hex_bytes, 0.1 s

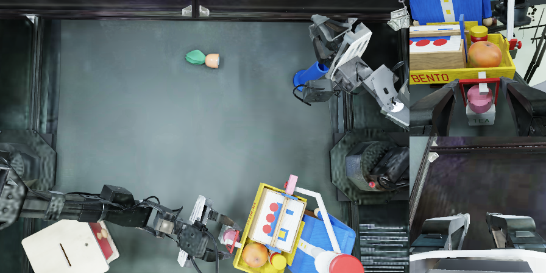R 242 573 289, -54 26 80, -15 -97 21, 22. L 89 713 -161, 91 25 -33, -34 -1 -94, 51. Camera 835, 4 99 11, 100 -4 0

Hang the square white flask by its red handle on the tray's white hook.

800800800800800800A9C7F2802803800800800606
